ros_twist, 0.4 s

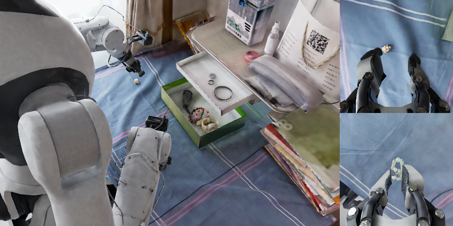R 241 -122 53, 26 27 -93, 72 -70 0, 17. L 390 260 88, 43 3 -90, 10 -99 1, 41. Camera -24 -572 920, 37 53 -77, 83 -56 1

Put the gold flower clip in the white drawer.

right_twist: {linear: {x: 0.000, y: 0.000, z: 0.000}, angular: {x: 0.01, y: 0.00, z: -0.01}}
right_gripper: {position: 0.000}
left_twist: {linear: {x: -0.008, y: 0.022, z: -0.033}, angular: {x: 0.01, y: 0.06, z: 0.04}}
left_gripper: {position: 0.041}
